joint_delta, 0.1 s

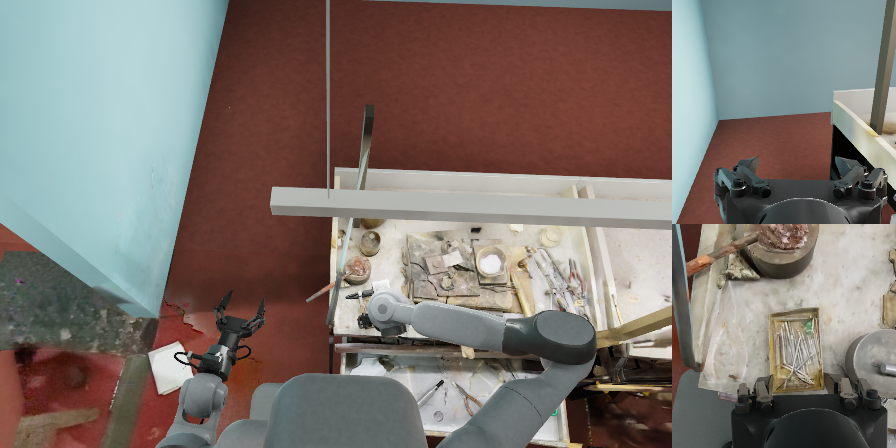R joints 18 41 -79 114 139 -24 61, 392 -139 16, 17 4 -98, 23 -97 0, 59. L joints 98 -73 -34 -129 -12 18 2, 417 210 142, 95 -16 -28, -17 -98 -1, 89. Camera 41 -25 1294, 46 0 -89, 3 -100 1

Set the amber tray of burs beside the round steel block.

R500500500499500500500465
